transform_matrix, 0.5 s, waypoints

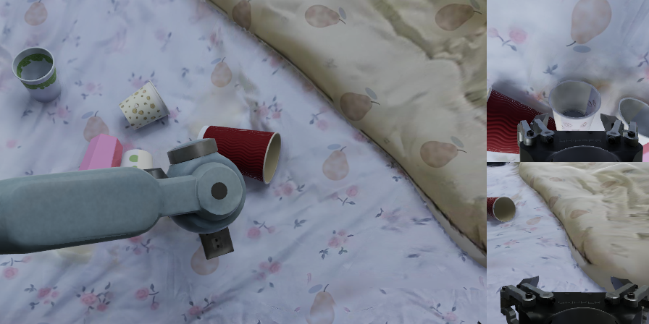R 309 -326 114, 80 22 -56, 29 -96 4, 104. L 529 131 37, 46 15 -88, -32 95 -1, 77. Camera 124 36 913, 45 1 -89, 2 -100 0
right matrix: 0.528 0.294 0.796 0.309 0.193 -0.955 0.225 -0.326 0.827 0.035 -0.561 0.114; gripper: 0.104
left matrix: -0.829 -0.324 0.456 0.529 -0.288 0.946 0.149 0.131 -0.479 -0.008 -0.878 0.037; gripper: 0.077

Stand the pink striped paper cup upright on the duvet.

left matrix: -0.839 -0.315 0.444 0.529 -0.278 0.949 0.148 0.131 -0.468 0.001 -0.884 0.029; gripper: 0.067
